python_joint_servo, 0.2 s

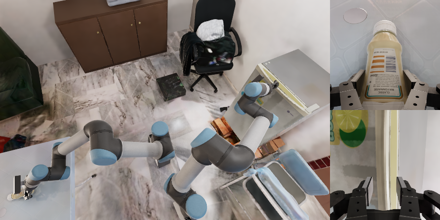R joints -156 -63 79 -164 -108 -78, 732 128 300, 86 3 -51, 51 0 86, 32. L joints -10 -43 77 -169 -84 -6, -895 244 26, -70 2 -71, 2 100 0, 49. Camera -158 -186 1177, 20 45 -87, 91 -41 0
right.servo_j([-2.731, -1.102, 1.377, -2.859, -1.891, -1.361])
right.gripper.move(0.032)
left.servo_j([-0.169, -0.742, 1.340, -2.942, -1.468, -0.108])
left.gripper.move(0.049)

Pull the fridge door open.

right.servo_j([-2.730, -1.092, 1.362, -2.860, -1.893, -1.375])
left.gripper.move(0.009)
